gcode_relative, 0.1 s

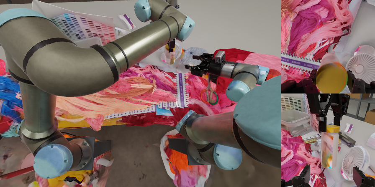R 461 -288 244, 56 66 -50, 77 -64 1, 75. L 550 -181 260, -21 -24 -95, 97 6 -23, 54. Camera 76 17 856, 32 -4 -95, -3 -100 3

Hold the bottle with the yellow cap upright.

T1 G91 G1 X13.3 Y21.2 Z-2.4 A0.0 B0.0 C0.0 S74.8
T2 G91 G1 X7.5 Y14.2 Z1.5 A-2.2 B1.8 C0.0 S13.3
